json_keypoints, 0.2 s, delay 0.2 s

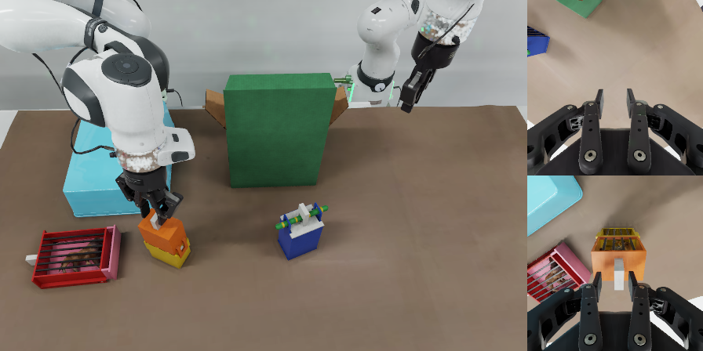R 636 -227 184, 12 -7 -99, 46 89 -1, 39. L 453 315 318, 0 0 -100, -76 65 0, 34. Camera 1052 -30 889, -59 4 -81, 4 100 2
{"right": {"points": [621.0, -218.7, 302.3, 622.5, -253.5, 183.8, 649.4, -201.5, 183.3]}, "left": {"points": [452.9, 314.7, 438.1, 432.3, 332.5, 318.2, 473.1, 297.5, 318.1]}}

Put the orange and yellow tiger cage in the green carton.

{"right": {"points": [621.9, -215.3, 292.3, 623.0, -248.5, 173.5, 649.4, -197.2, 173.4]}, "left": {"points": [453.0, 314.8, 438.2, 432.2, 332.7, 318.3, 473.3, 297.6, 318.1]}}
